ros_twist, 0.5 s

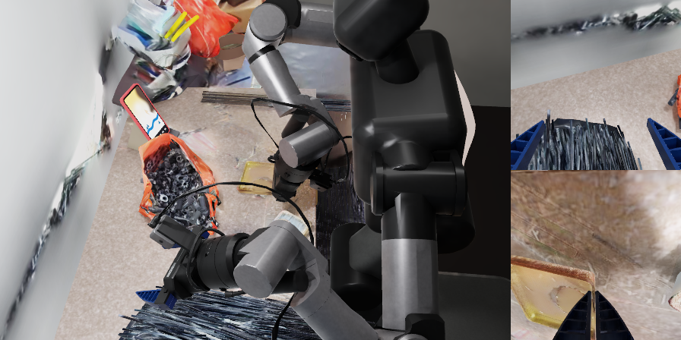R 240 -63 25, 24 -27 -93, 5 96 -27, 4. L 440 316 235, 78 -23 -58, -26 -96 2, 102. Camera 203 860 1133, 6 -67 -74, -100 -8 -1

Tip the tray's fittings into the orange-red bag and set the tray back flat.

right_twist: {linear: {x: -0.003, y: 0.000, z: -0.007}, angular: {x: 0.00, y: 0.00, z: 0.00}}
right_gripper: {position: 0.000}
left_twist: {linear: {x: 0.000, y: 0.000, z: 0.000}, angular: {x: 0.00, y: 0.00, z: 0.00}}
left_gripper: {position: 0.102}
